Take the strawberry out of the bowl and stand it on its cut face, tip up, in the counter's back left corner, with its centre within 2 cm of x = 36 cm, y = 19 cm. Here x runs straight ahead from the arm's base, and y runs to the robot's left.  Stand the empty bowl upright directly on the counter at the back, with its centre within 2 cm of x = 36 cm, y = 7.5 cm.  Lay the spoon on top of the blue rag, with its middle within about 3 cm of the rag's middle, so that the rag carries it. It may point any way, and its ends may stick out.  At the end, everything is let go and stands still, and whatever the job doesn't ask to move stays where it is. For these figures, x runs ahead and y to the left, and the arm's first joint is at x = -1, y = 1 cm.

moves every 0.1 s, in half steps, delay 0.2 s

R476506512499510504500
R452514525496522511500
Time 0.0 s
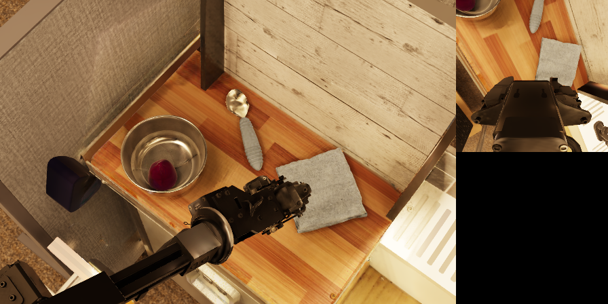C565 R513687317513593533413527458049

R435518534494522511500
R431518536494522511500
R438516531495518509500
R438518531495518509500
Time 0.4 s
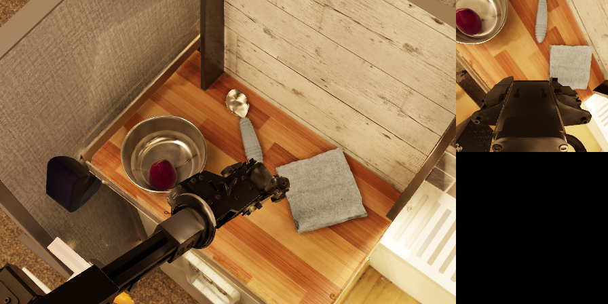C565 R504689321511595529405519474049

R435520532496522511500
R438520531494516509500
R442520528494514509500
R448518525494516509500
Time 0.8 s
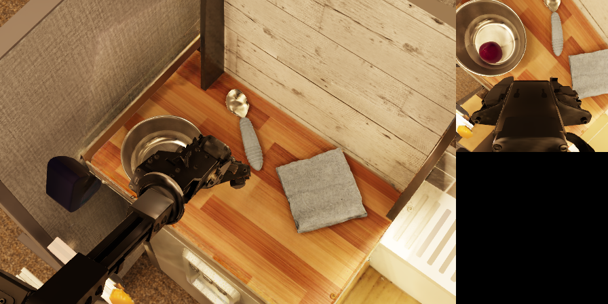C565 R492691328508596527401511490049

R453516522495514507500
R462516517495512505500
R476510514496506503500
R482508513498504502500
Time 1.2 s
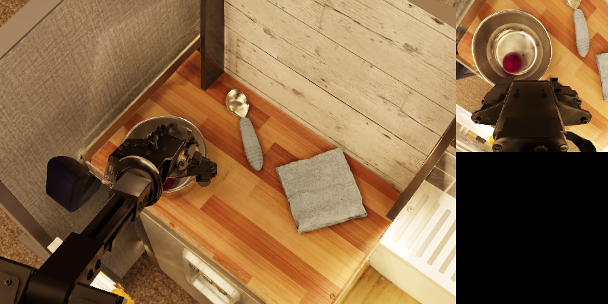C565 R482695331504598522400504502049

R484506511498508502500
R484506513498508502500
R486506513
R486506511498504500500
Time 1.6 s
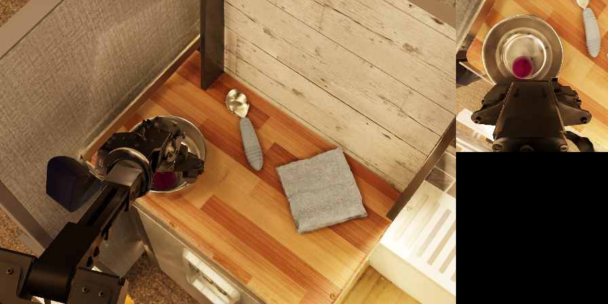C565 R478696333503598521400501507049

R488506510498506502500
R488506510498506502500
R493506507
R495504505
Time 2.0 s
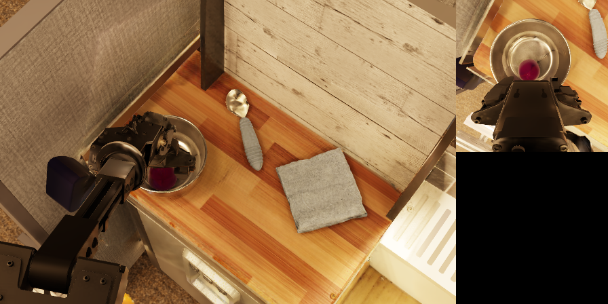C565 R476696334502598520401500510049

R499502504
R501502504
R500504502
R500504502
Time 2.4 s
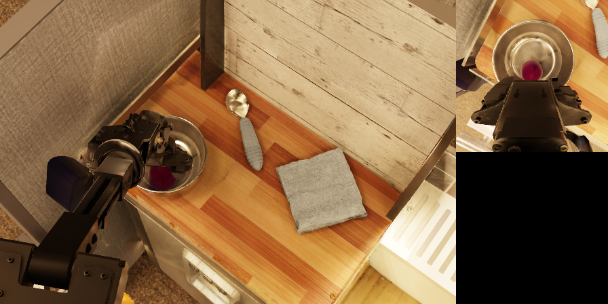C565 R475696335502598520401500511049

hold
hold
hold
hold
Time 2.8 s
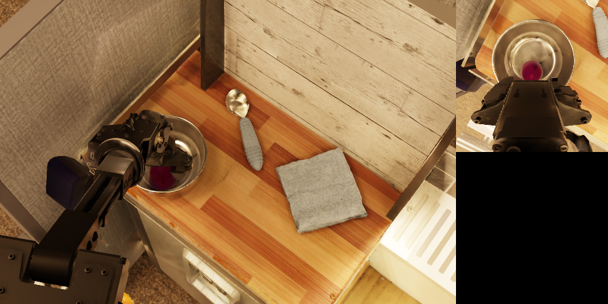C565 R475697335502598519401499512049

R500516502500502500500
R500534502500504500500
R500544502
R500544502
R498540502
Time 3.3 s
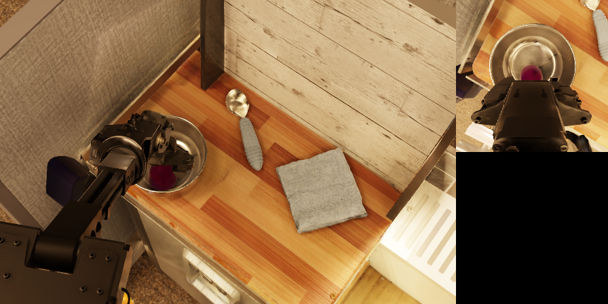C565 R475700337503598521401500513049

R500538502
R500526498498500500470
R499512494496500501470
R499502496498498500482
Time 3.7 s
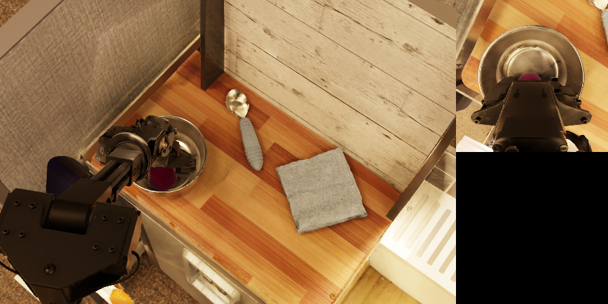C565 R476707339504598522401501514043

R499502496500498500486
R499502494498500500487
R499502496498500500487
R499482496
R499462496
R498440498
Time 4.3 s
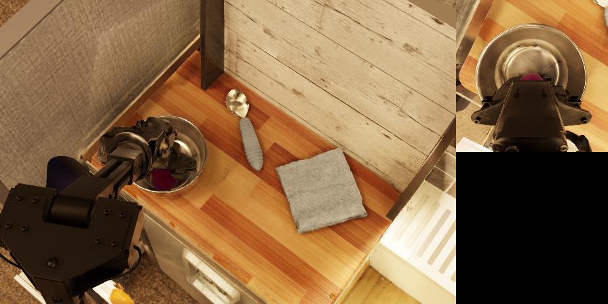C565 R476707339504598521401501514033

R500424502
R501432504
R501440508506500499490
R501466504
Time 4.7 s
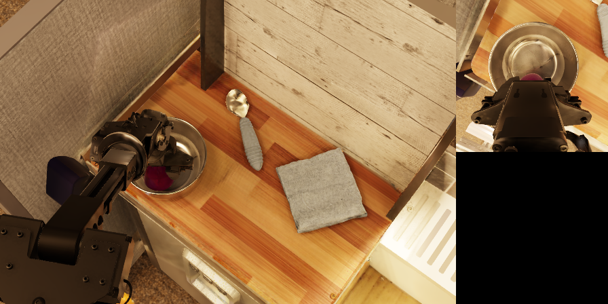C565 R475699336502598517401499513033

R501482504
R500492502
R502494502
R502492502
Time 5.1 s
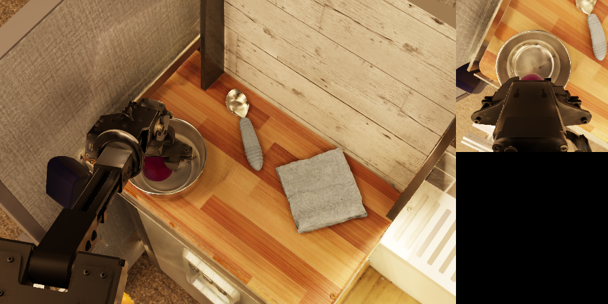C565 R475694337502598519401499513033

R500494502
R500494502
R502496502
hold
hold
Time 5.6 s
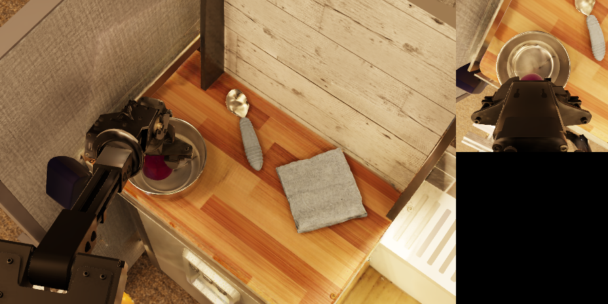C565 R475693337502598519401499513033

hold
R506500521
R510498545
R515500564
R518508568496502501490
R519508564
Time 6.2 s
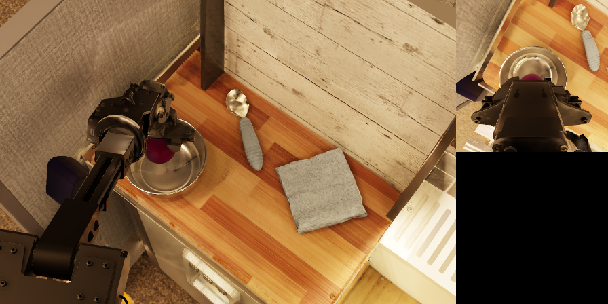C565 R476691343502598522401499513033

R519512562
R522512565496504501490
R521512559
R519534548
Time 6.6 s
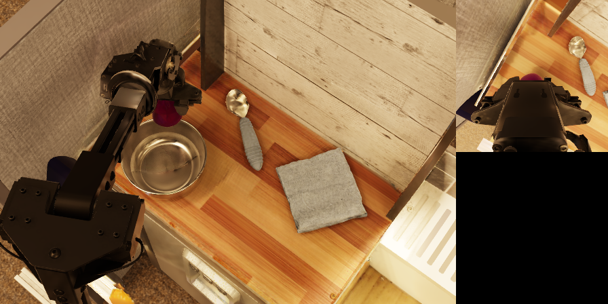C565 R478690357502598522401499512033

R517550540
R512544522
R510542508
R509542505
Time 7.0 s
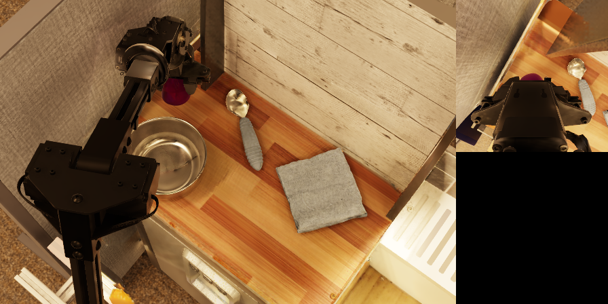C565 R480695366502598519401499513033

R508544501
R508540499
R506534499
R506530497
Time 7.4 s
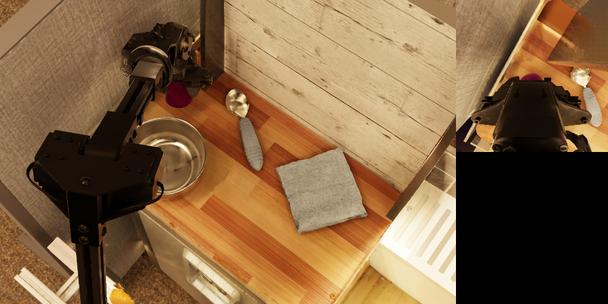C565 R481700368502598520401500513033

R506528497
R506526497
R505528495
R505526495
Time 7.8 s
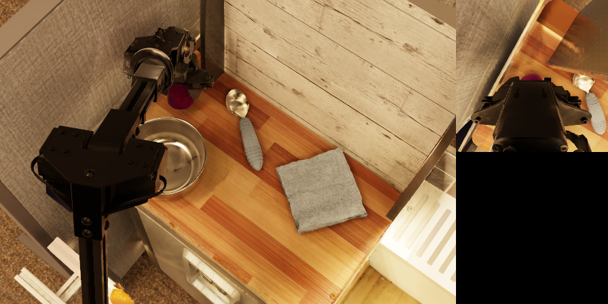C565 R481704369503598521401500514033

R505520495500502500517
R505516495500502500517
R505512495500500500512
R505512495
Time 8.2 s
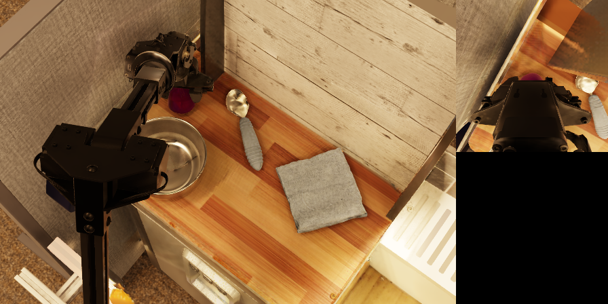C565 R481706369503598521401500514036

R505512495
R505512495
R503510495
R502504498
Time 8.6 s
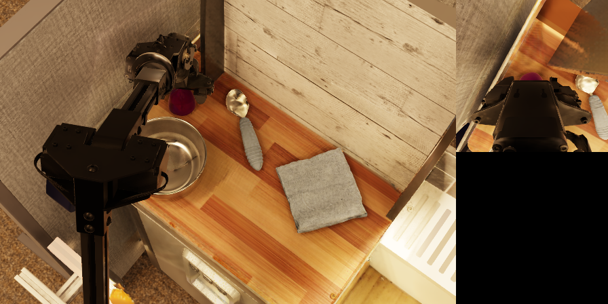C565 R481707369503598522401500514048

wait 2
R500478500
R500456500
R504434497496494501500
R506414499494486499500
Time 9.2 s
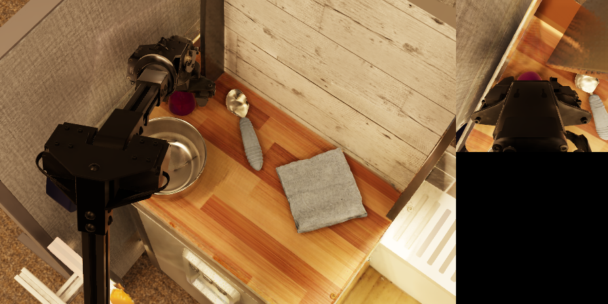C565 R482707368503598520401500514048

R527430489494480499490
R545454478494478499490
R560480463492482499494
R568494460492484499500
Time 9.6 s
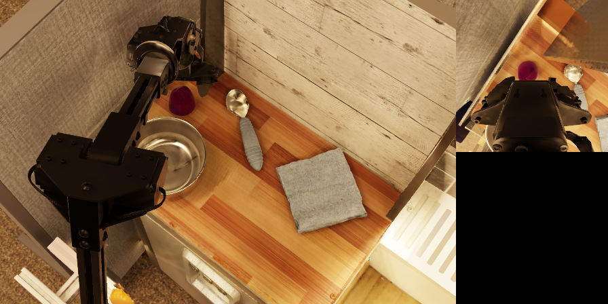C565 R484696365501599514400501502042

R560498461492486499500
R551508467492486499500
R540516471492486499500
R532518474492488501500
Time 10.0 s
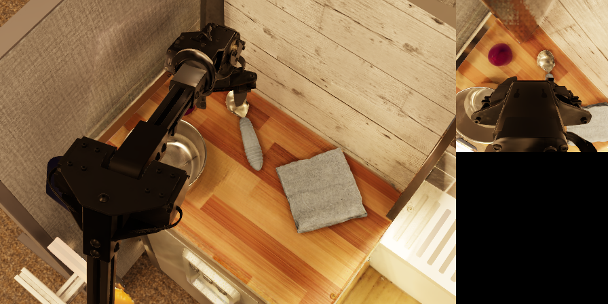C565 R497695359501599511401502490039

R524516477492490501500
R521518480492492501500
R514518485494492501500
R508516490496494499500
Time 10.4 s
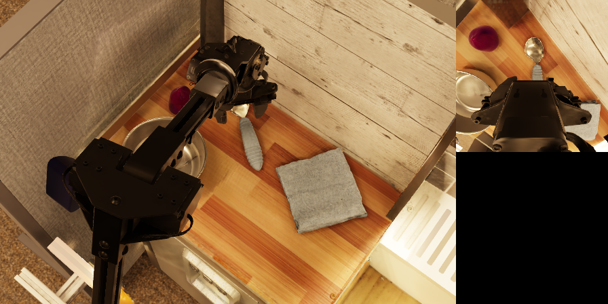C565 R503697356500600508402502482039

R505514491494494499500
R505514493496494501500
R507514495496494501500
R509514494496494499500
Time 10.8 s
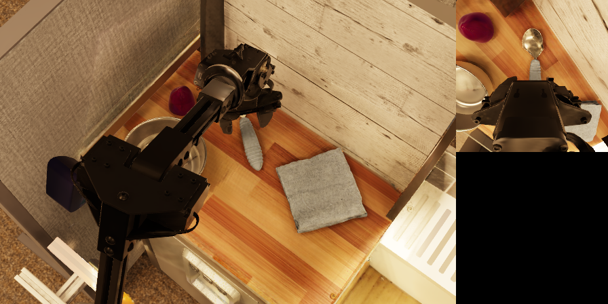C565 R504700354500600504403501478039

R506510497
R502504500
hold
hold
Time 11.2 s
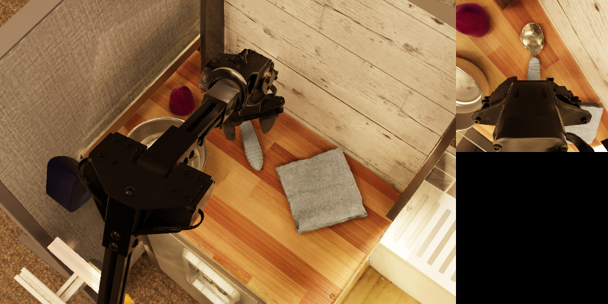C565 R505703353500600502403500475039

hold
R504514497
R505530495
R505538493
R501538496
R500522498498502500461
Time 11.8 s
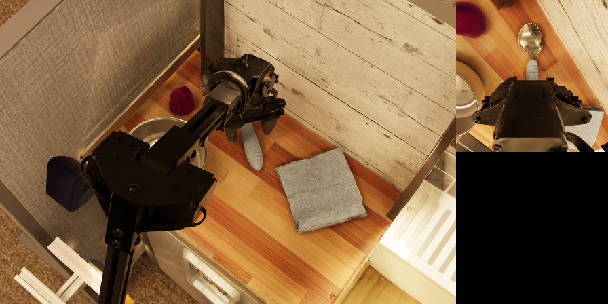C565 R506706353501600503403501475039

R498508498498500502461
R500500500500500500476
R498500500500500500480
R498500500500500500480
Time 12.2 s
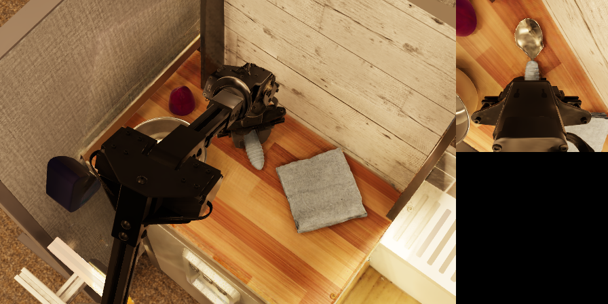C565 R506710352500600502403501475022

R500500498500500500480
R500482500
R500462500
R498454500
R500450502
R500466502
R500482500
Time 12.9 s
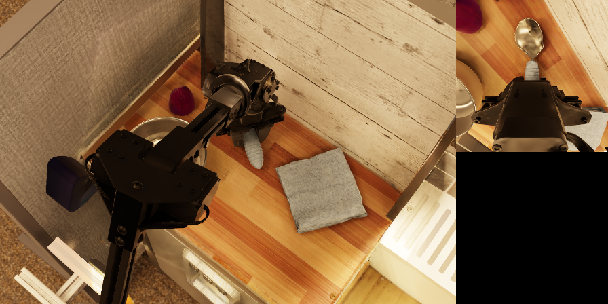C565 R505706351499600501403500475022

R500488502
R500490502
R500490502
R500492500
R500492502
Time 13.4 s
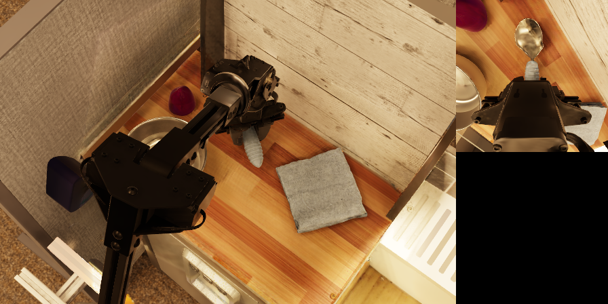C565 R505705351499600500403499475022

R500494502
hold
hold
hold
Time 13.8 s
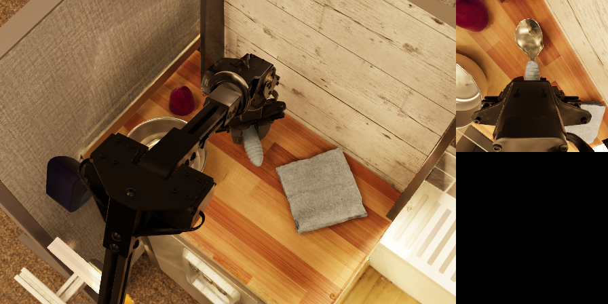C565 R505704351499600501403499475022

R520500484
R537500467
R553500452
R564498448
R557502445
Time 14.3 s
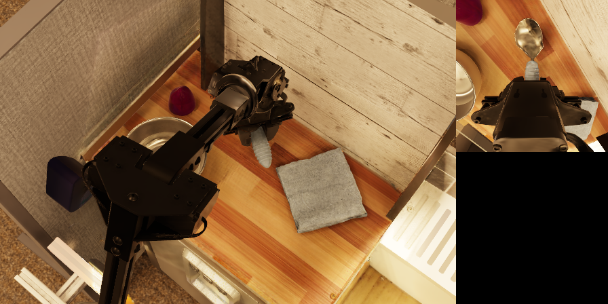C565 R510702349500600502404500474022

R555502446
R554502448
R553504452
R535504467
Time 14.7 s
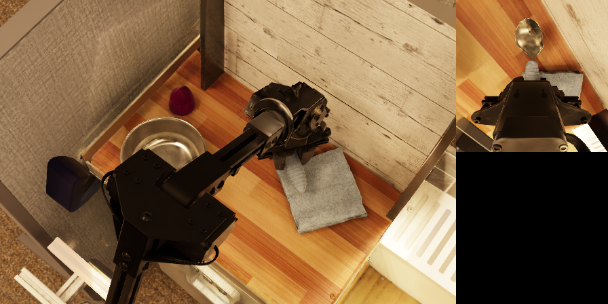C565 R521702339500600501403500474022

R526510473
R524514475
R524516477
R523516480
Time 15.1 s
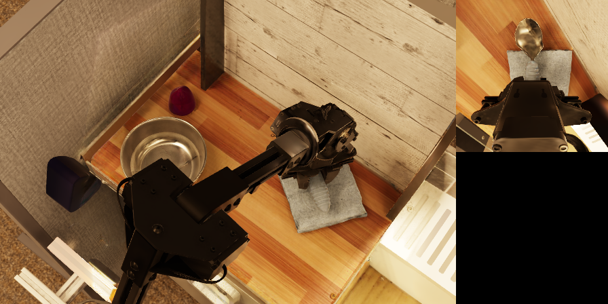C565 R528702333500600501403500474021

R512512488
R505518495
R504522497
R501526496
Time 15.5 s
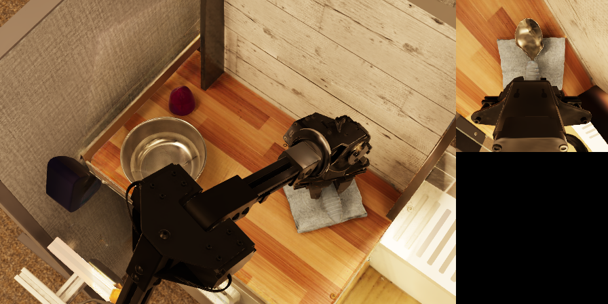C565 R531702330500600502403501475021

R501526496
R501524496
R499522494
R499518496500500502514
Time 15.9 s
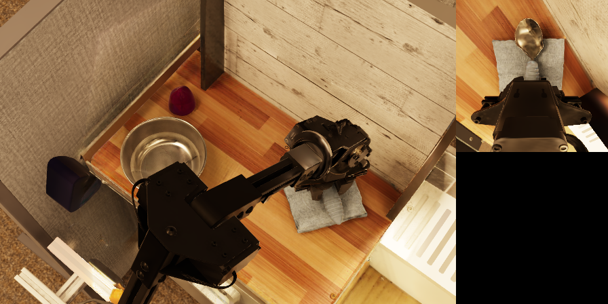C565 R532705330501600503403502475021

R499514496500500502513
R499512496498500500510
R499512496
R498512498
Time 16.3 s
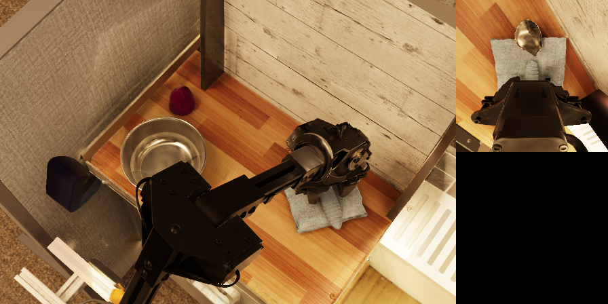C565 R532706330501600502403501475032

R498510498
R497508496
R498506498
R500504498
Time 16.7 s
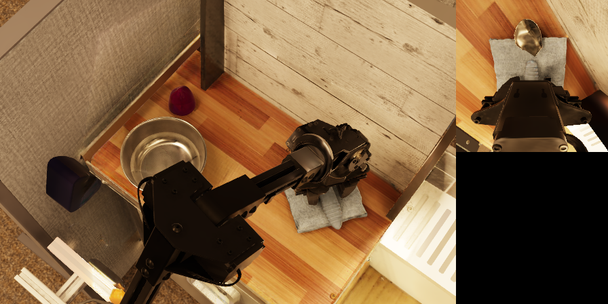C565 R532707330501600502403501475032

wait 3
R500474500
R500448500
R492430501501514506500
R489418504503528508500
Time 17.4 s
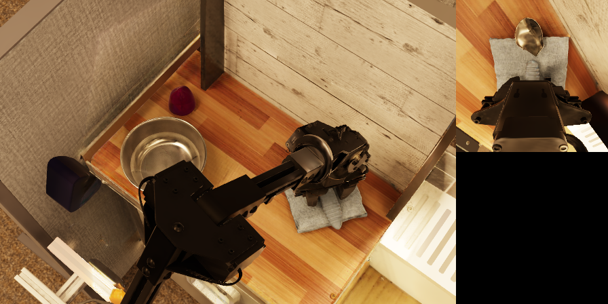C565 R532707329500600501403500475032

R463440509505536507492
R439462511506536509492
R457476510503520506495
R443490510501514508500
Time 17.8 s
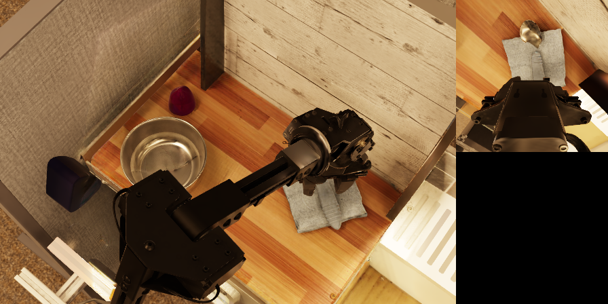C565 R529696328497600502400497495028

R429494511502524510500
R437492511501520508500
R435492513503518508500
R427494513503524508500
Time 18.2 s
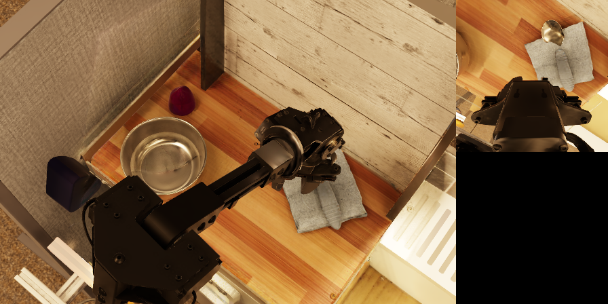C565 R518695329491600503401490511025

R437492511503518506500
R441494512503514506500
R443496512503518506500
R447498511503514504500
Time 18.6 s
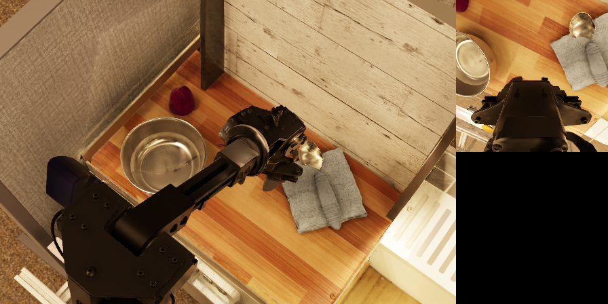C565 R506695330486599505404486526025

R455498512505510503500
R465496508505508503500
R471498507503508504500
R475498508503510504500
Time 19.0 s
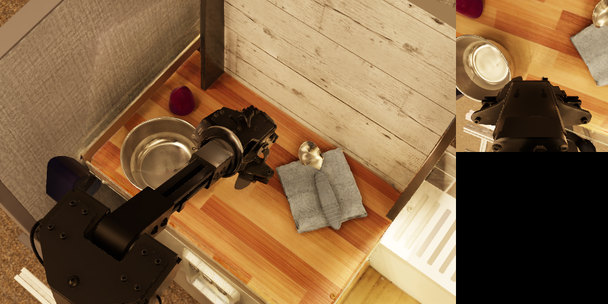C565 R498696331484598507408483535025

R477500506503510504500
R481500505502508502500
R481500505502508502500
R479500508503508504500
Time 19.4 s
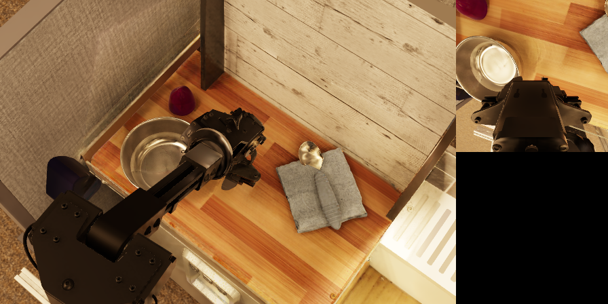C565 R494697332483598509411481541025

R483498507503506504500
R489496506
R493496505
R495496505
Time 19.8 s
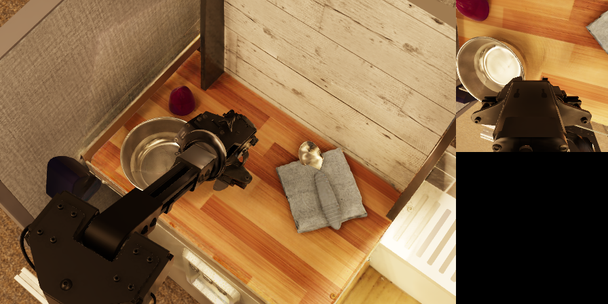C565 R492698332482598510413479545025

R493494505
R492494503
R496496503
hold
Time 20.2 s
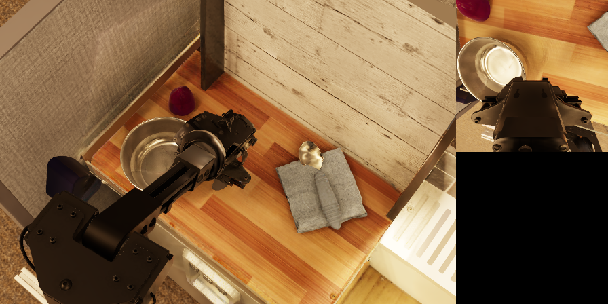C565 R491697332482598510414479546025

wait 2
R493514505
R489530508
R487538504
R488542500
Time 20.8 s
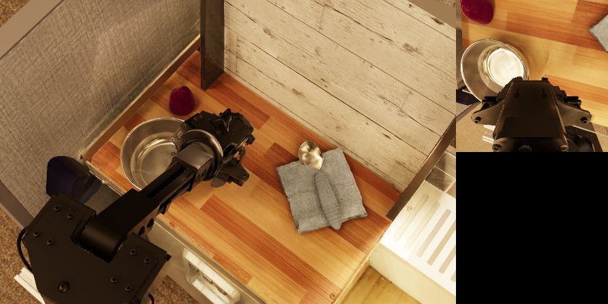C565 R491698334483598513414479546025

R494526499498498500475
R498512498498498500475
R500504498498500500488
R502506498
